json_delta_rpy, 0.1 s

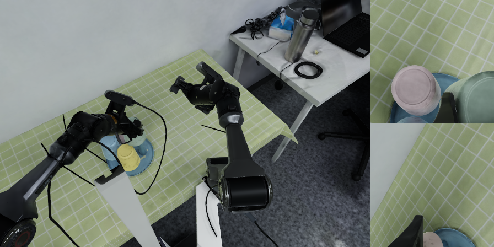R 235 -333 249, 71 4 -70, -58 -53 -62, 100. L 264 -137 224, 32 -54 -78, -86 -51 0, 58. Camera -208 -3 878, 46 -34 -82, -59 -81 0

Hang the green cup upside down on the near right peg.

{"left": {"position": {"x": 0.9, "y": -1.3, "z": -9.4}, "rotation": {"roll": 0.3, "pitch": 0.1, "yaw": 0.0}, "grip": 0.47}}
